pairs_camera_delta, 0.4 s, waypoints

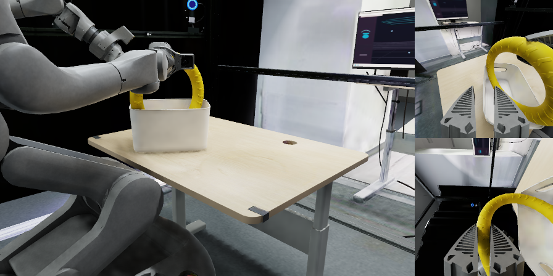R -125 -258 1072, 2 -28 96, 1 96 28, 35. L -198 -190 1182, 74 61 28, 16 25 -96, 58. Camera 353, 0 -96 -28

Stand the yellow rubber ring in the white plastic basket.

R: position x=-1 y=+4 z=+1 rotation rx=-0.5 ry=-0.1 rz=+0.1 grip=-35 | L: position x=-1 y=+2 z=-2 rotation rx=-0.3 ry=+0.1 rz=+0.3 grip=+2
